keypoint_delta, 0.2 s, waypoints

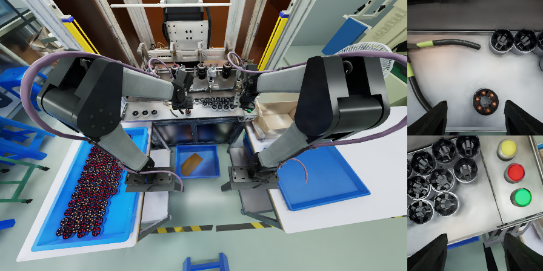R 214 481 451, 11 90 43, 97 -1 -23, 52. L -106 484 458, -4 83 56, 100 -1 8, 51. Camera 565, 1 88 47, 100 -1 0

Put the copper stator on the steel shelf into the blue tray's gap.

R523489504492503494501504492 L517516504502503496493500496
